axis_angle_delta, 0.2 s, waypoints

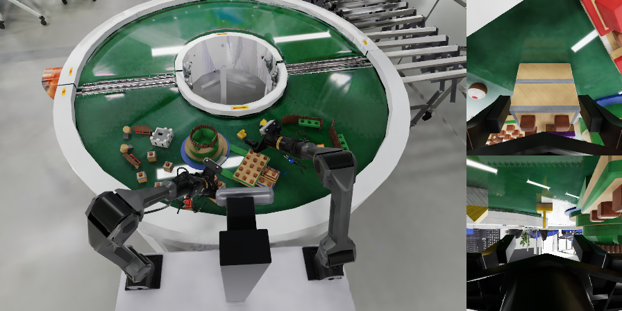R 506 -110 71, 65 66 -38, -71 70 -1, 85. L 273 68 44, 38 -30 -88, 62 78 0, 85. Camera -181 28 920, 57 -4 -82, -5 -100 1

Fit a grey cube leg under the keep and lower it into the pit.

right position: 0.0 0.0 0.0; gripper: 8.5
left position: 0.1 0.0 0.3; rotation: -0.66 -0.75 -0.02 0.7; gripper: 4.5
